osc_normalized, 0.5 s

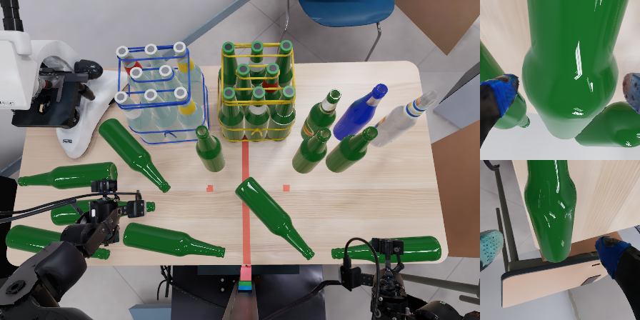R 95 -330 102, 30 -39 -87, 95 2 32, 88. L 232 382 32, 11 41 -91, -99 -6 -15, 91. Camera 155 -4 873, 25 2 -97, -1 -100 -2

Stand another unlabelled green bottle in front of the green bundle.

[0.000, -0.028, -0.037, -0.025, 0.019, 0.010, -0.89, 0.000, 0.000, 0.000, 0.000, 0.000, 0.000, -1.00]
